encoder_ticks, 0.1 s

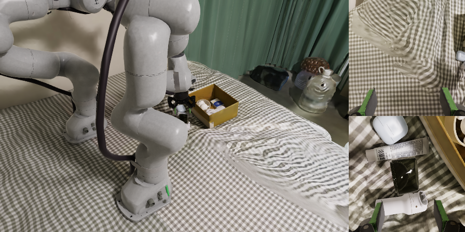R joints 18 4 11 -154 -20 166 7, 382 -31 75, 16 2 -99, 66 -74 9, 71. L joints 4 -63 5 -160 2 127 11, 355 310 414, 51 1 -86, -4 -100 -4, 87. Camera -293 -703 808, 53 58 -63, 74 -68 -1
2256,2098,2176,295,1826,3933,2125,71,2096,1328,2103,227,2066,3492,2169,87

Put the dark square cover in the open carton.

2265,2110,2169,303,1820,3940,2133,71,2096,1328,2103,227,2066,3492,2169,87
